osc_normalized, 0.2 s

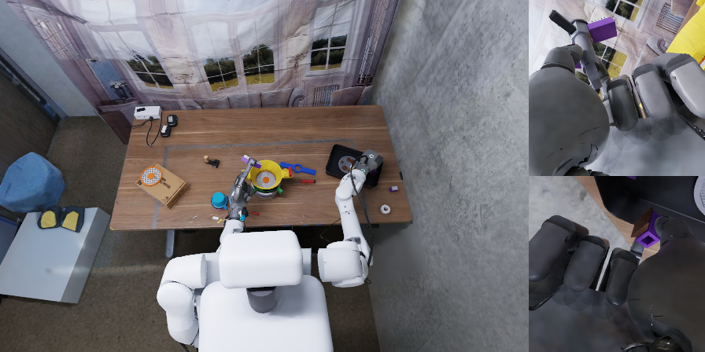R 585 -551 73, 24 -36 -90, -50 74 -44, 18, tips -47 -153 229, -47 -180 231, -17 -148 130, 6 -146 128, 25 -145 122. L 444 54 260, 55 -65 52, 67 -3 -74, 17, tips -75 152 217, -76 177 217, -37 148 124, -17 150 123, 3 155 118. Camera -130 -5 1335, 46 -2 -89, -5 -100 -1

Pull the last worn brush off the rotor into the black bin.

[0.016, -0.052, -0.058, 0.018, 0.000, -0.047, 1.00, 0.000, 0.000, 0.000, 0.000, 0.000, 0.000, 0.000, 0.000, 0.000, 0.000, 0.000, 0.000, 0.000, 0.000, 0.000, 0.000, 0.000, 0.000, 0.000, 0.000, 0.000, 1.00, 0.000, 0.000, 0.000, 0.000, 0.000, 0.000, 0.000, 0.000, 0.000, 0.000, 0.000, 0.000, 0.000, 0.000, 0.000]
